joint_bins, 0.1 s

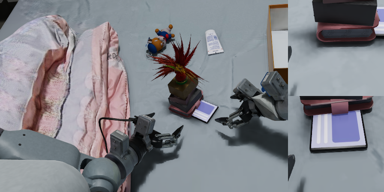R joints -123 -32 62 94 85 1 -30, 557 -176 52, 40 69 -60, 87 -50 0, 91. L joints 140 58 -74 -122 -97 -26 -52, 525 -14 49, 83 -42 -37, -46 -89 -1, 101. Camera -18 -202 850, 60 26 -76, 13 -96 -23

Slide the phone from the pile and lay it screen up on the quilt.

124 124 129 127 130 130 131 227 133 133 126 136 127 125 127 255
